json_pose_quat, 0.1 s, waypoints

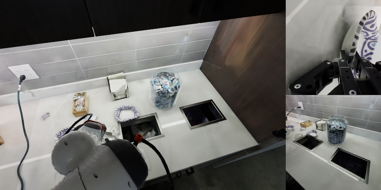R 485 352 20, 46 72 -51, 27 43 86, 16. Camera 143 -2 855, 60 -13 -79, -20 -98 0
{"arm": {"position": [0.485, 0.352, 0.020], "rotation": [0.140, 0.243, 0.835, 0.474], "gripper": 0.016}}

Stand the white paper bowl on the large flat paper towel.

{"arm": {"position": [0.486, 0.353, 0.025], "rotation": [0.142, 0.242, 0.826, 0.490]}}
